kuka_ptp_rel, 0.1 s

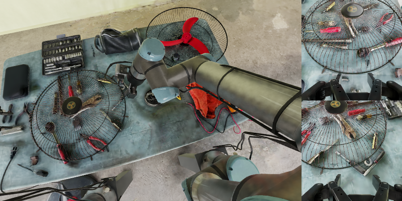R joints 101 -82 120 -139 -71 118, 461 34 130, 12 35 -93, 97 -26 3, 75. L joints 122 -68 96 -105 -112 -57, 443 603 120, 1 -43 -90, -100 -4 0, 63. Camera 148 4 757, 33 -8 -94, -25 -97 0

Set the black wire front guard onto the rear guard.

R: PTP_REL {A1 0.37, A2 -0.48, A3 0.85, A4 -0.68, A5 0.27, A6 0.49}
R: GRIP(75.9)
L: GRIP(62.5)
